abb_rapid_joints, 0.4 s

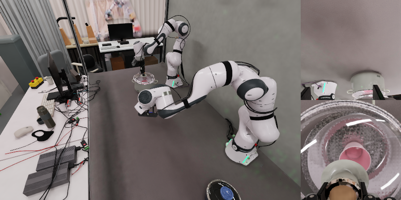R joints -3 -22 0 -149 3 117 24, 357 -524 217, -17 6 -98, -45 -89 2, 50. L joints -16 19 -9 -99 -45 110 -71, 506 103 295, -31 -64 -71, 90 -43 -1, 88. Camera 778 856 950, -27 -75 -61, -94 34 0
T_ROB_R: MoveAbsJ [-2.8,-21.7,0.3,-148.5,3.2,117.2,23.9], vmax, fine, tool0;
T_ROB_R: g_MoveTo 49.6;
T_ROB_L: MoveAbsJ [-16.0,18.7,-9.5,-99.1,-44.6,110.0,-71.2], vmax, fine, tool0;
T_ROB_L: g_MoveTo 87.9;

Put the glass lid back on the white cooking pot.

T_ROB_R: MoveAbsJ [-4.1,-23.7,-1.9,-152.4,2.4,119.5,19.1], vmax, fine, tool0;
T_ROB_R: g_MoveTo 9.2;
T_ROB_L: g_MoveTo 88.1;
